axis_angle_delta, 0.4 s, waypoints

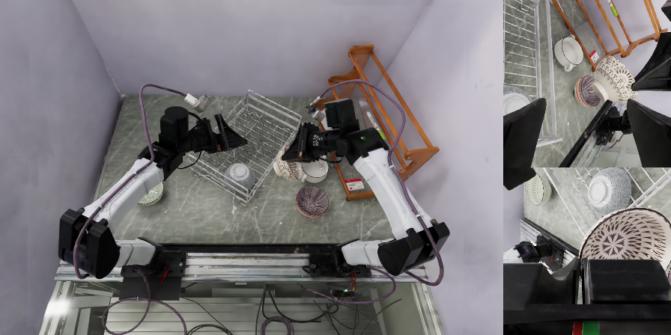R 257 -103 287, 38 67 -64, 20 -73 -65, 4. L 304 50 289, 52 -82 -25, -44 -50 74, 91. Camera -189 29 957, 52 -4 -86, 0 -100 4

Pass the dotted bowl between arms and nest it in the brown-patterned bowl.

right position: -3.6 -4.4 -2.4; rotation: -0.96 -0.20 0.19 24.3; gripper: 0.0
left position: 0.5 -0.1 -4.8; rotation: 0.98 -0.18 -0.04 26.5; gripper: 9.1
